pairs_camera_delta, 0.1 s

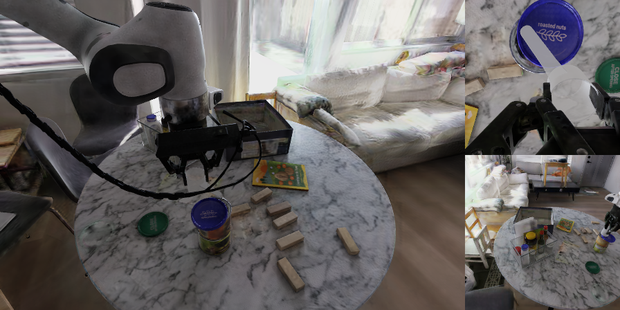R -85 54 560, 2 79 62, -97 16 -17, 46. Camera 569, 1 -82 -58

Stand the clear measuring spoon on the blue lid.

position x=+17 y=+16 z=-25 rotation rx=+3.0 ry=+0.4 rz=-1.3 grip=-40
